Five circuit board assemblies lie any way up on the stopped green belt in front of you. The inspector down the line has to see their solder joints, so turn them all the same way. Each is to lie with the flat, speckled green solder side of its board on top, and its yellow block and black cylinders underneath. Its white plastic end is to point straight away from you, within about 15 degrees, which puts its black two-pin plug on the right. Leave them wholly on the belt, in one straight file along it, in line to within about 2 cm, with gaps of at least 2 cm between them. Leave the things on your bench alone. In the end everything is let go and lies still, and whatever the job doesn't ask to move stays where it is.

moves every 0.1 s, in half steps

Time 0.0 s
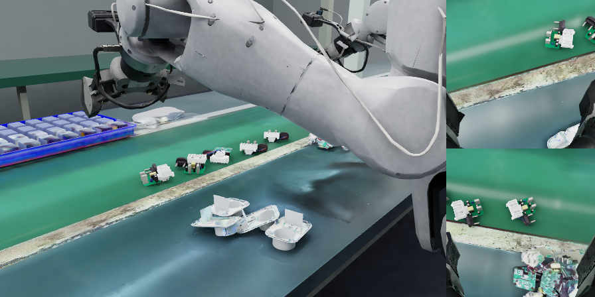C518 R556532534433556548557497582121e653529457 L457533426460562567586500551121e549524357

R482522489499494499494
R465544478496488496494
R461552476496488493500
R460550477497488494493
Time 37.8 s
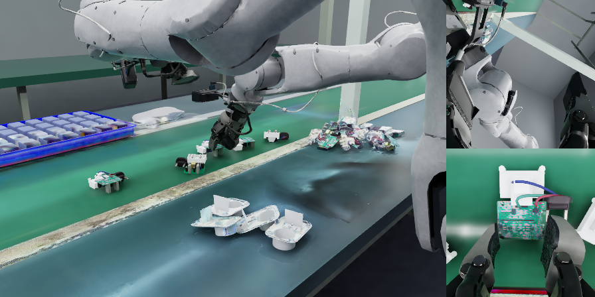C518 R496580511459583538569500573043e598513471 L482519490551530581480413545091e501497379

R500498503
R500498503
hold
hold
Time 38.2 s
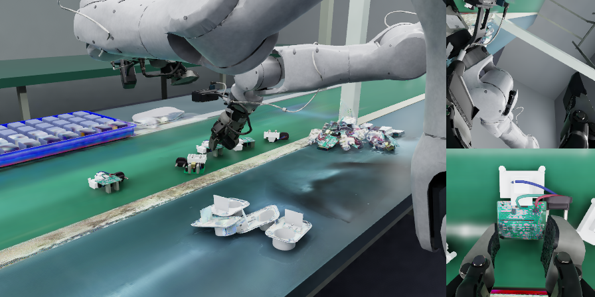C518 R496580511459583538569500573043e598513471 L482519490551530581480413545091e501497379

hold
hold
hold
hold
hold
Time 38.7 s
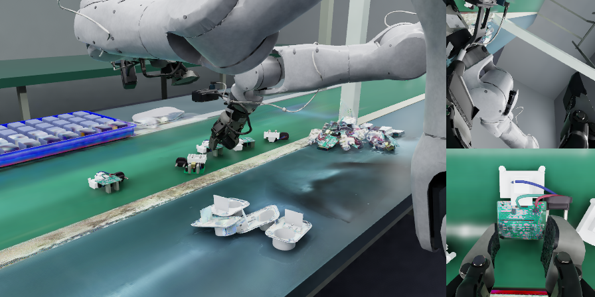C518 R496579511459583538569500572043e598513471 L482519490551530581480413545091e500496378

R500500500500500500517 L478494479
R500500500500500500517 L459488459
R500500500500500500513 L445484447
L466488466
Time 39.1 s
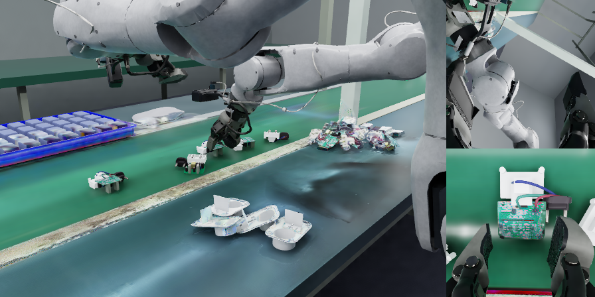C518 R496579511459583538569500572058e598513471 L475517482551530581480413545091e498494376

R509478489 L464488468
R519456477500498500500 L460486458
R524448470 L445484447
R518472481 L466490466
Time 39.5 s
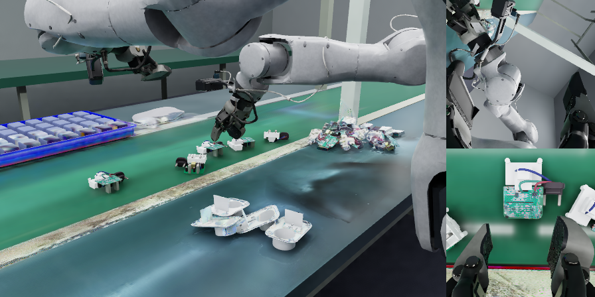C518 R499571507459583538568500573058e603516472 L467514474551530581480413545091e495490373

R501482469501484501510 L486498488e488480492
R493482452501470501510 Le492484494
R485488446501466504510 L499506499
R482498451503466506505
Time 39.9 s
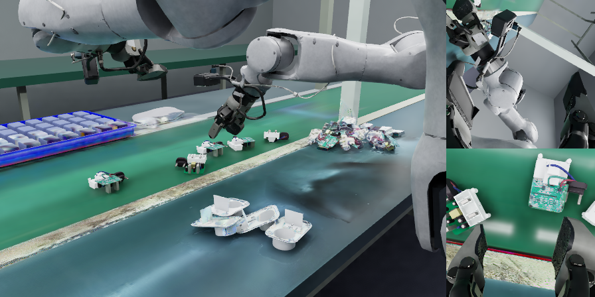C518 R497568499450581531553500585070e606518473 L466514473551530581480413545091e494488372

R480506453503466503509
R480506453503466503507
R479504457501470504511
R483502467501474504508 Le493488496
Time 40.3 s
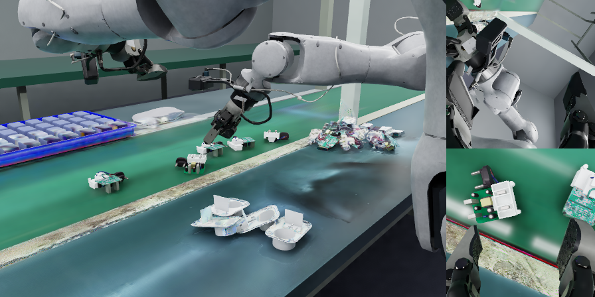C518 R492568490442579520533500595081e608518474 L466514474551530581480413545091e494488372

R485502473501480501505 Le492486494
R493502487500490500500 L496504496
R493502487501490501506 L499498499
R492502483500488503506
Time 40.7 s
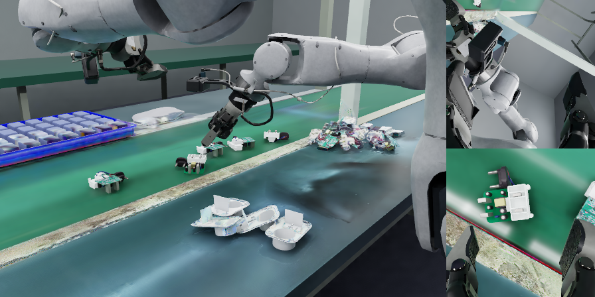C518 R491568487440578515524500597087e607518475 L466514474551530581480413545091e493487372

R492502483500488500500
R493502487500490500500
R492500486501490501500
R493502484500490503500
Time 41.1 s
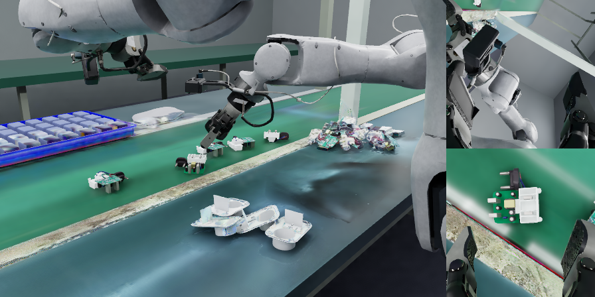C518 R489568484438578511517499599089e607518475 L466515473551530581480413545091e493486371

R493502487500492500500 Le492486497
R497502494 Le492486497
R499500496 L500504497
R500500494
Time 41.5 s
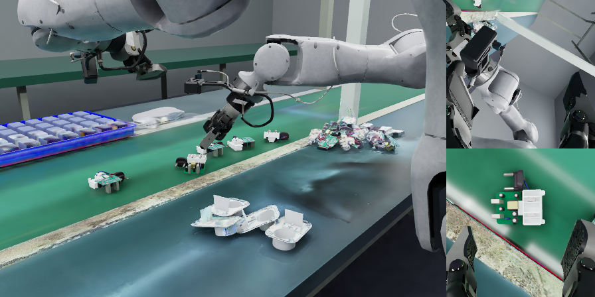C518 R489569484438578510515499599089e607517475 L466514473551530581480413545091e492485371

R500500494
R500500494
R500502494
R499502496
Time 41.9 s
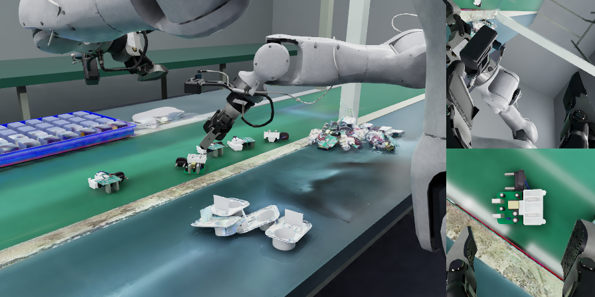C518 R489569484438578510514499599089e607517475 L466515473551530581480413545091e492485370

hold
hold
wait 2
R490520501
R482536501499498501500
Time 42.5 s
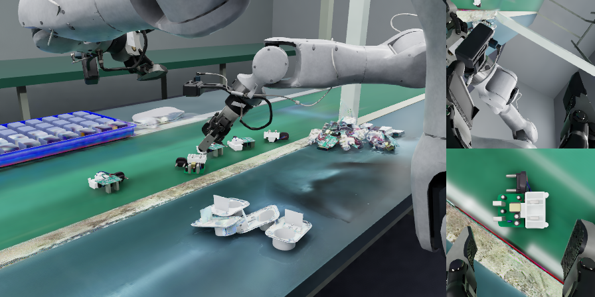C518 R487571483438578509514500599089e606517475 L466514473551530581480413545091e492485370

R482540501
R489520502
R490514501
R489516502
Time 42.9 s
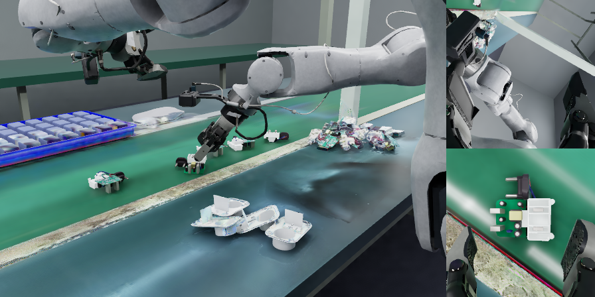C518 R485576483437578508513500599089e602515473 L466514473551530581480413545091e492485370

R491518503
R491514503
R490510501
R491510503
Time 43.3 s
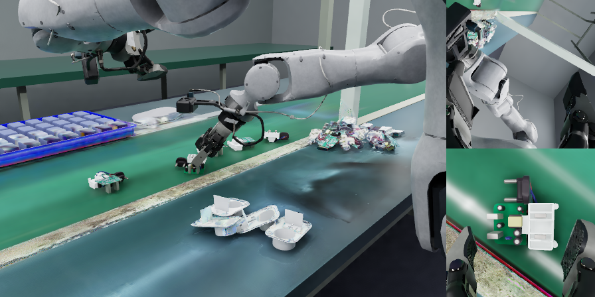C518 R483580483438578508513500599089e600514472 L466514473551530581480413545091e492485370

R491510503
R491512503
R496506501
R499500501500500500468
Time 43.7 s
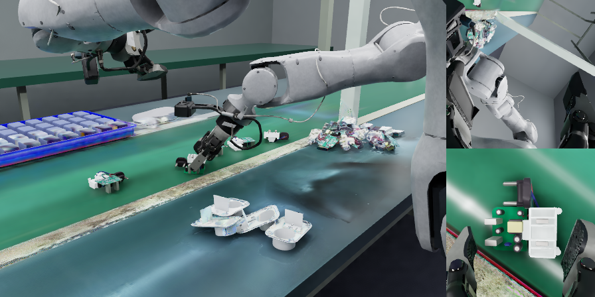C518 R482582483438578508513500599085e598513472 L466514473551530581480413545091e492485370

R499498501501500501468
R500498503501500501478
R500498503500500500483
R501500504500500500483
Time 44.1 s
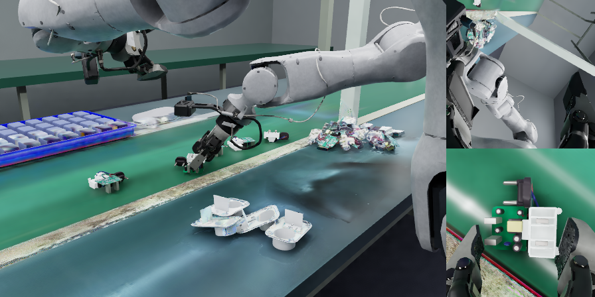C518 R482581483437577508513500599076e599513472 L466514473551530581480413545091e492485370

R500500503500500500483
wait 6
R503470503498500504490
R504440504495502510490
R507428507495502513490
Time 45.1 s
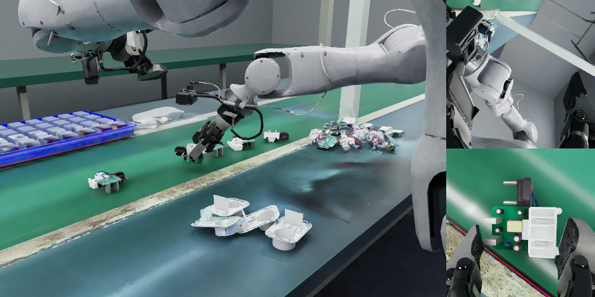C518 R482573484434575507513502599076e603515474 L466514473551530581480413545091e492485370

R517440512489502521490
R522448518485504531490
R530462524482506533490
R532466522482506533490
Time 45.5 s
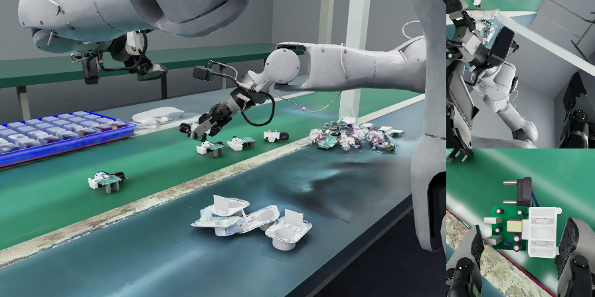C518 R485561487419559501513516598076e614521475 L466514473551530581480413545091e492485370

R530468524483506535490 Le494488500
R529468522483506535490 Le493486498
R530468521482506533490 L499504499
R529466519482506533490
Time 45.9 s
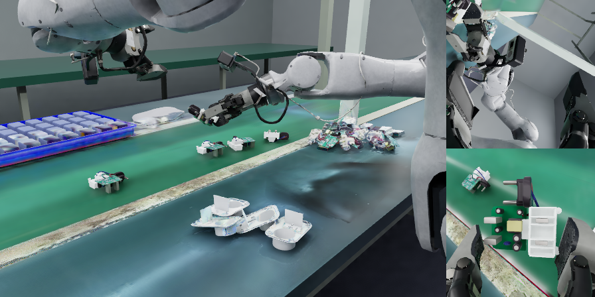C518 R490553491407535499511531594076e625525474 L466515473551530581480413545091e491484370

R528466521482506533490
R528468521482504533490
R526472519485504528490 L522516512499500490490
R522480518488504522490 L543534523498500483490
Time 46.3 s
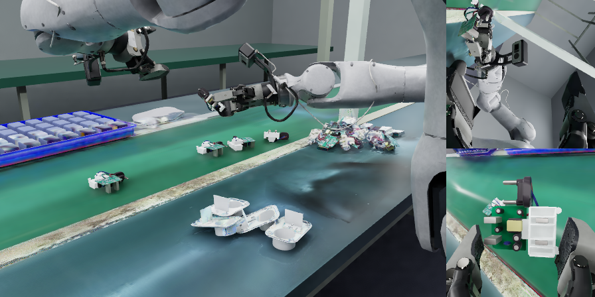C518 R494545495401513499504544590076e631527472 L468516475552528581476414545086e492485371

R518482513488504522490 L558548528497502479493
R518482513488504522490 L558548528497500479489
R518482513488504522490 L556546527498500477490
R517482512488502519490 L554542523499500479493
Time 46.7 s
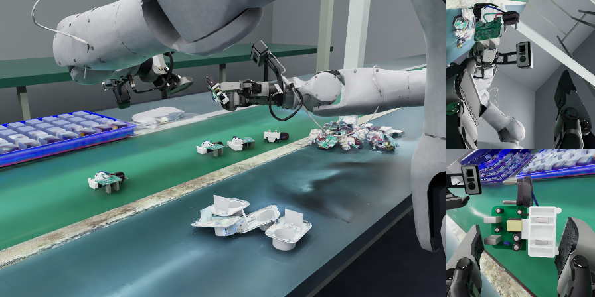C518 R497539499400496500498551586076e633527470 L479524481556522580464419547073e496491374

R511492506491502511490 L535528514499500487500
R507492504495502510490e499504484 L526524511499500490489
R507490502494502511490 L526522514499500490489
R507492504493502510490 L528524512498500489493
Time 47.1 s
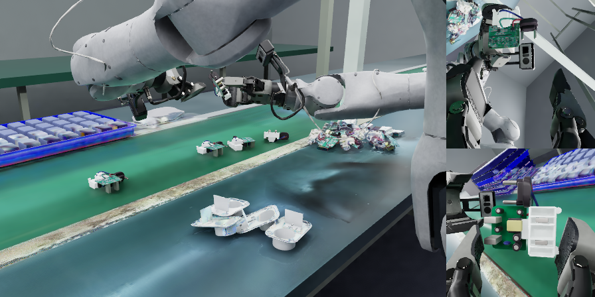C518 R499536500401488502495554584076e633528469 L485529483557518580459422547063e498494376

R507494502494500508490 L522520509499500490500
R506496503496500507490 L517516509499500493500
R504498502497502506490 L514514506499500493500
R504496502 L513510505
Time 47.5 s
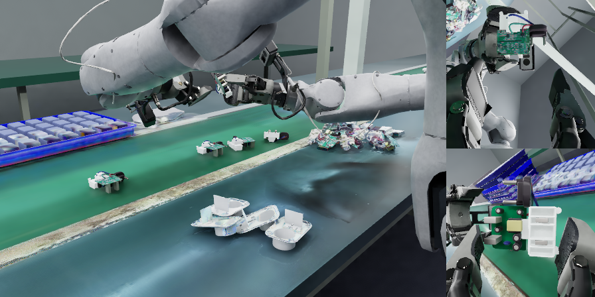C518 R500535501402483503493556583076e633528468 L488531485558516580455424547062e500496378

R504498499497500503490 L514512503
R504496499496500504490 L513512505499500496500
R503498500497500506490 L513510505499500493500
L508508503
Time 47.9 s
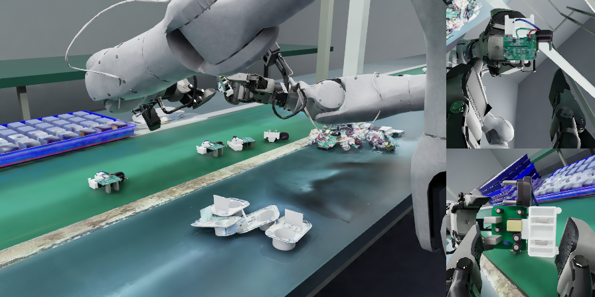C518 R501534501402480504491557582076e633528468 L490533486558515580453426548062e501497379

L506506500
L503504500
L503504500
hold
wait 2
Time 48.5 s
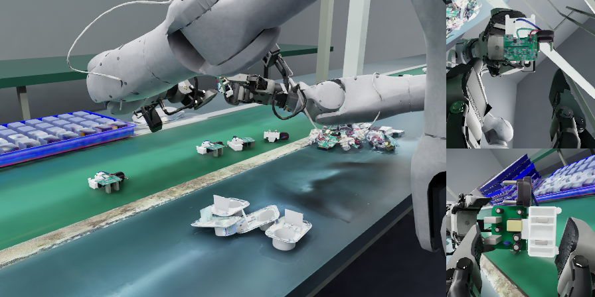C518 R501534501402480504491557582076e633528468 L490533486558514580453426548062e501497379

L515500513
L529500528500502500500
L523498522
L519498520
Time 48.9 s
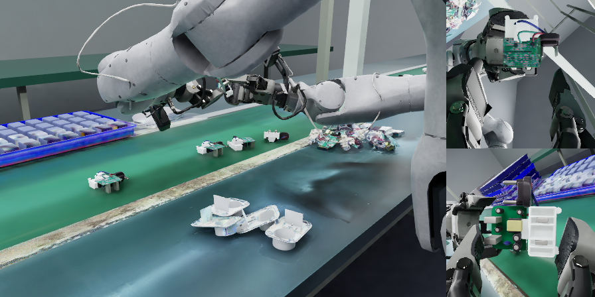C518 R501534501402480504491557582076e633528468 L494533490559514580453426548062e502498381

L518498522
L523496525499502501500
L512498513
L510498510
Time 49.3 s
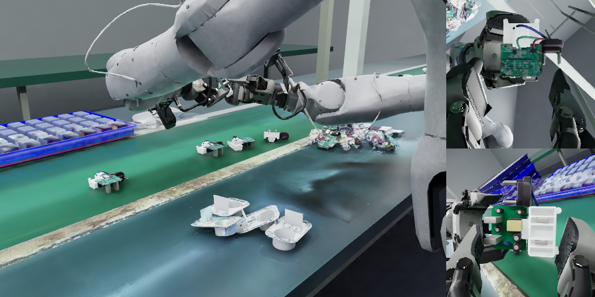C518 R501534501402480503491557582076e633528468 L497533493559515579453426549062e503498382

L510498510501502501500
L512498513
L508498512
L508498512
